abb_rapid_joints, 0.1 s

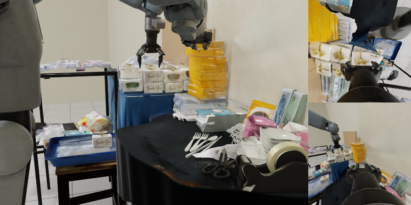R joints 61 38 -103 102 100 1 -9, 610 -56 329, 58 72 -38, 78 -62 1, 25. L joints 114 67 -43 -60 -54 7 67, 598 407 213, 0 21 -98, -100 -4 -1, 99. Camera 118 -893 379, 35 91 -24, 93 -36 0
T_ROB_R: MoveAbsJ [60.8,38.3,-103.0,102.5,100.0,0.9,-9.1], vmax, fine, tool0;
T_ROB_R: g_MoveTo 25.3;
T_ROB_L: MoveAbsJ [114.3,67.1,-43.2,-59.8,-53.9,7.1,67.4], vmax, fine, tool0;
T_ROB_L: g_MoveTo 99.3;

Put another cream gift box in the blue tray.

T_ROB_R: g_MoveTo 26.0;
T_ROB_L: MoveAbsJ [115.1,66.9,-43.2,-59.8,-53.9,7.1,66.9], vmax, fine, tool0;
T_ROB_L: g_MoveTo 100.4;
